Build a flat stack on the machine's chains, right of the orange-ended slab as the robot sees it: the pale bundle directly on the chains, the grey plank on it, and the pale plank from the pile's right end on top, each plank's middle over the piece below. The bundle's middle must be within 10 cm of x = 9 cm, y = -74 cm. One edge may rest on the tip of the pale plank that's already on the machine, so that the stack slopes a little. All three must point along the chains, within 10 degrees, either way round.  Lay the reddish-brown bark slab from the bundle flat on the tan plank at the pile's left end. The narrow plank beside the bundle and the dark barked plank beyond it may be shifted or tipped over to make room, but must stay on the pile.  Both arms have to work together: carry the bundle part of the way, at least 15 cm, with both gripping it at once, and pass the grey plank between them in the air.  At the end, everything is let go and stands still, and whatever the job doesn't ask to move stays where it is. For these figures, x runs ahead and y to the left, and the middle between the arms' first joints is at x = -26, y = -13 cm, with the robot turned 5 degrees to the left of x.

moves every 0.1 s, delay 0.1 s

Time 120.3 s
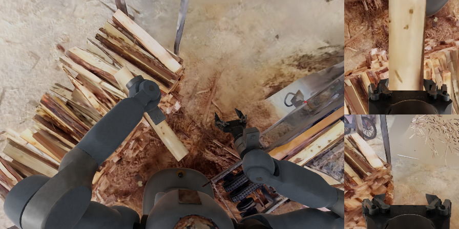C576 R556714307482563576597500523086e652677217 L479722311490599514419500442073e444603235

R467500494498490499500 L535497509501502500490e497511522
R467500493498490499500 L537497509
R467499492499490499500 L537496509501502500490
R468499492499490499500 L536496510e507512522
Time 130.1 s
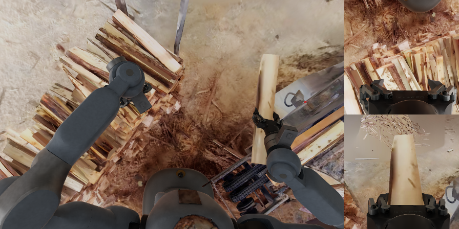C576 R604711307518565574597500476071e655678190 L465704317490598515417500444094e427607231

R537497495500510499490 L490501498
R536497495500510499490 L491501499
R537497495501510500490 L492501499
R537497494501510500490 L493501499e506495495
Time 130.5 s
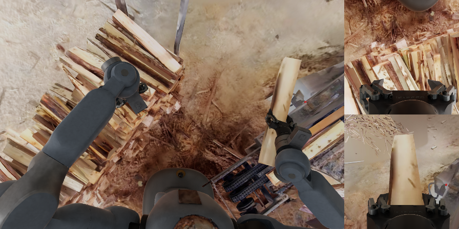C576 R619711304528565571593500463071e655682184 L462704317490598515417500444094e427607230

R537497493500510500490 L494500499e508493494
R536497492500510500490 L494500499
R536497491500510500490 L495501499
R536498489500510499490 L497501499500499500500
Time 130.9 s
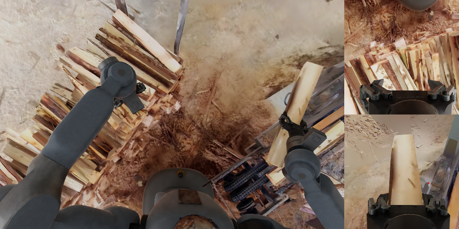C576 R633710300538565566586500450071e654685178 L460704317490598515417500444094e428605228

R535497487500510499490 L498501499
R534498485500509499490 Le507496498
R533498484500509500490 Le508495498
R532498481500509500490
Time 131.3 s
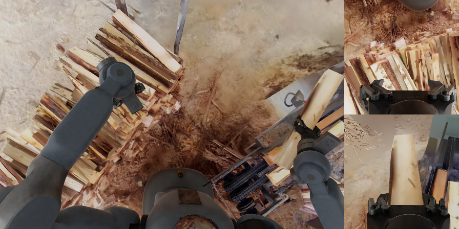C576 R647710294547565560579500438071e652687172 L460704317490598515418500443094e429605228

R531498480500509500490e495497478
R530499479500508500490e494494476
R529501477500508499490
R528502476500508499490
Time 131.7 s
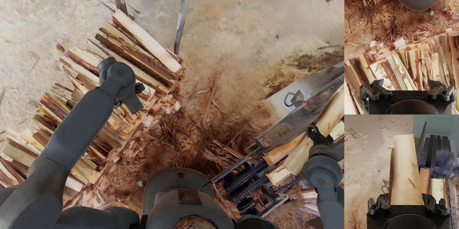C576 R658709286553565555572500430071e650688165 L460704316490598515418500443094e430604227

R527501476500508500490
R527503476499508500490e492489476
R528505476499508499490e491483475
R527512478499508499490
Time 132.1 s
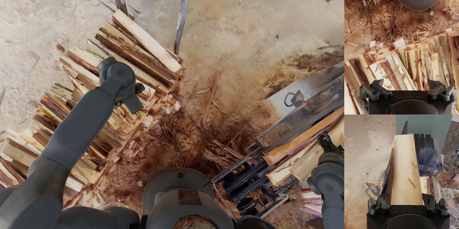C576 R670710275560564548562500422071e645687155 L460704316490598515418500443094e430604227

R525518479500508500490 Le505497499
R519526482499506500490e490485479 Le505497499
R516530484499504500490e490480481
R511534488498503500490
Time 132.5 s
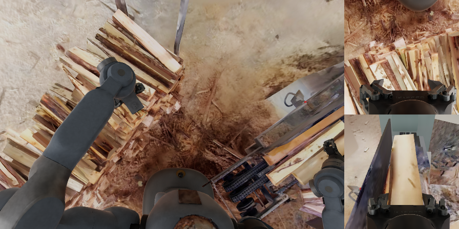C576 R678719268564564543555501417071e642683147 L460704316490598515418500443094e431604227

R508537491
R502539496
R501538496
R500539497
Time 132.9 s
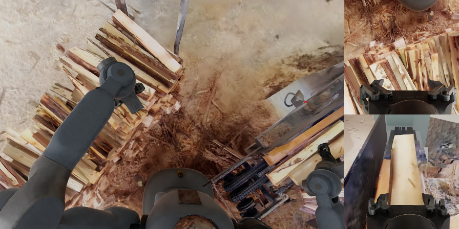C576 R680733266565564541554500416071e640679145 L460704316490598515418500443094e431604227

R500539498
R499539499
R498538499
R499536499
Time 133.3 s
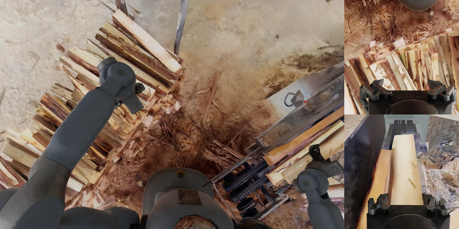C576 R680746265565564541553500415071e641678147 L460704316490598515418500443094e431604227

R499530499
R499524499
R499514499
R499512499e502505503
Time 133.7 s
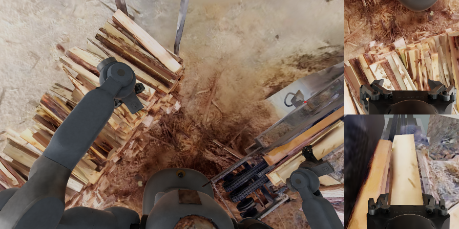C576 R680757265565564541553500415071e644677151 L460704316490598515418500443094e431604227

R500512500e502506503
R499512501
R499509501
R499507501
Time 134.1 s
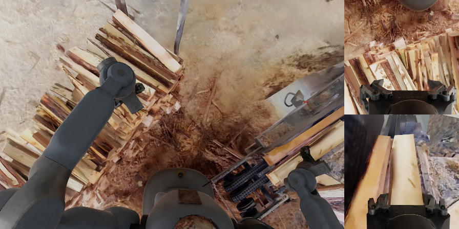C576 R680761265565565541553500415071e644678152 L460704316490598515418500443094e431604227

R499507500
R499507500
R499507500
R499506500
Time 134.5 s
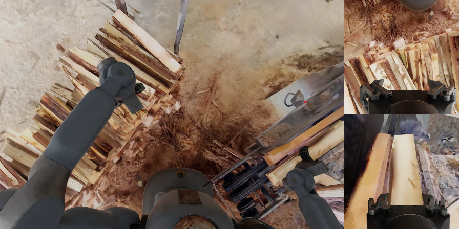C576 R680764265565565541553500415071e645678153 L460704316490598515418500443094e431604227

R499505500
R499503500
hold
hold
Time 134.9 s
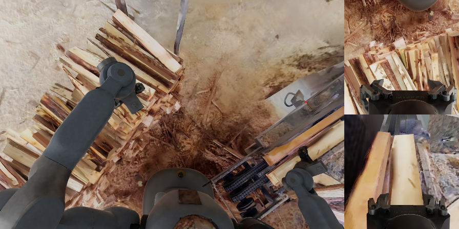C576 R680765265565565541553500415071e645678154 L460704316490598515418500443094e431604227

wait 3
R500502500500500500518
R500503500500500500518
R500488500500501500516
R499475498500501501506
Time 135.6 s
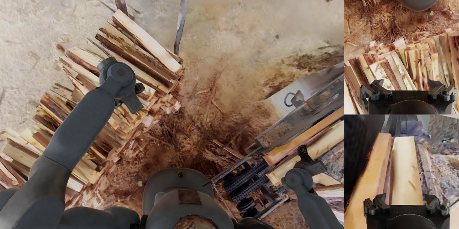C576 R680763265565564540553499415086e645678153 L460704316490598515418500443094e431604227

R499466499
R498466497
R498466498
R498466499
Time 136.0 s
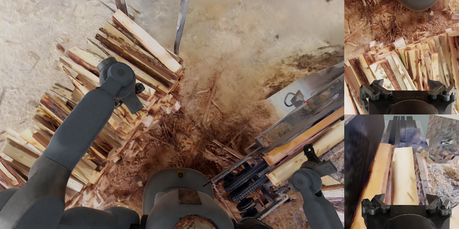C576 R680751265565564541553500415087e642679148 L460704316490598515418500443094e431604227

R499465499
R499465499
R498465500
R497466500499499500500
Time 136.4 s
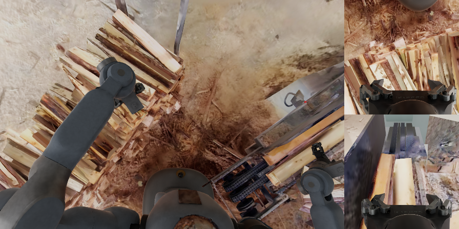C576 R680734265565564541553500415087e640681145 L460704316490598515418500443094e431604227

R493467503500498500500
R491467505500497500500
R484471510500495500500
R480473513500494500500e506491510
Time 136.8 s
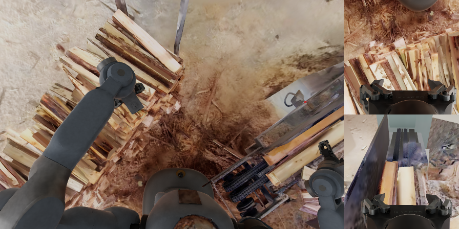C576 R677721268564564543556500417087e641682147 L460704316490598515418500443094e431604227

R475481516499493501500e507486512
R474487517499493500500
R471494519499492500500
R469497519499491500500
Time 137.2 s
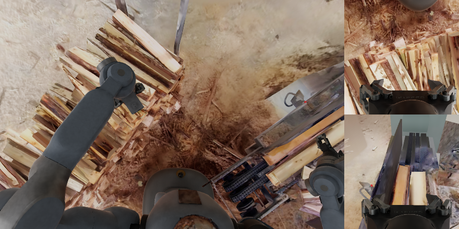C576 R667714276559564550564501423087e644679152 L460704316490598515418500443094e431604227

R469500519499491500500e507490515
R469502519499491500500e507490516
R467504518498491501500
R466504518499491501500
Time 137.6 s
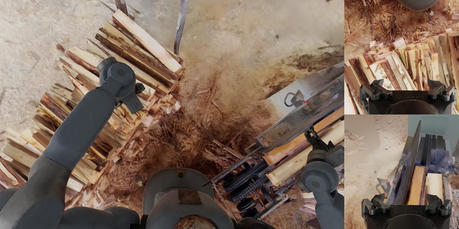C576 R655713285552564556573500432087e648677158 L460704316490598515418500443094e431604227

R467503516499490500500
R466504515499490500500
R466504514499490500500
R465504513499490500500
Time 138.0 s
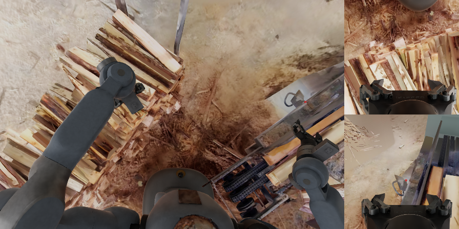C576 R642713292545564563581500442087e650677166 L460704316490598515418500443094e431604227

R464504510499490500500
R463504509499490501500
R463504507499490501500
R463504507499489500500
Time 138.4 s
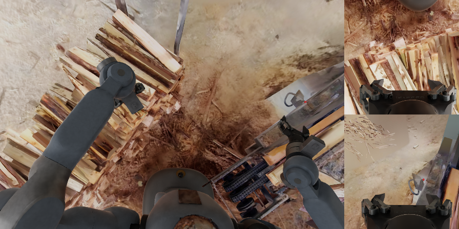C576 R629714297536564568588501453087e652677172 L460704316490598515418500443094e431604227

R462504505499489500500
R463504504499490500500
R462504504499490500500
R462505504499489500500
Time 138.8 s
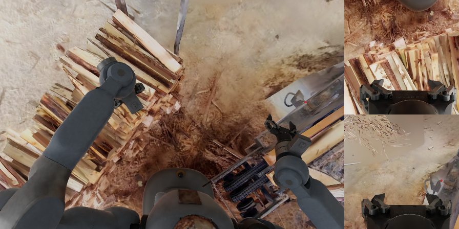C576 R616714300527564572593500464087e654678178 L460704316490598515418500443094e431604227

R462505504499489500500
R463505503499490500500
R462505503498490500500
R463506503498490500500
